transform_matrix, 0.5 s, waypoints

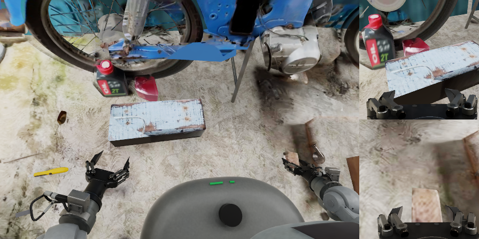R 289 -380 23, 58 -5 -82, -9 -100 0, 75. L 287 348 230, 76 -20 -61, -26 -97 0, 86. Camera 161 204 934, 33 -9 -94, -3 -100 9
right matrix: 0.813 -0.088 0.575 0.289 -0.071 -0.996 -0.052 -0.380 0.577 0.002 -0.816 0.023; gripper: 0.075
left matrix: 0.591 -0.257 0.765 0.287 -0.156 -0.966 -0.204 0.348 0.791 0.001 -0.611 0.230; gripper: 0.086

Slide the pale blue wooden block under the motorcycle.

right matrix: 0.814 -0.057 0.578 0.282 -0.045 -0.998 -0.035 -0.399 0.579 0.003 -0.815 0.085; gripper: 0.065
left matrix: 0.461 -0.530 0.712 0.321 -0.509 -0.815 -0.277 0.381 0.727 -0.234 -0.646 0.191; gripper: 0.046
